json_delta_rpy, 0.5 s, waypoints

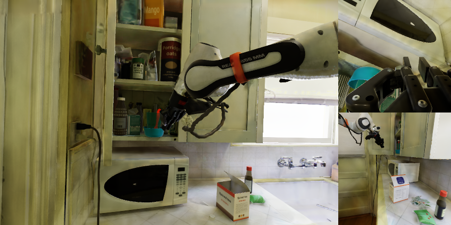R 651 147 436, 59 3 -81, -20 97 -11, 16. Camera 83 508 501, 84 -55 -1, -55 -84 5

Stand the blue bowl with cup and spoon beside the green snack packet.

{"arm": {"position": {"x": 138.2, "y": -8.7, "z": 36.8}, "rotation": {"roll": -3.2, "pitch": -8.7, "yaw": 4.3}}}
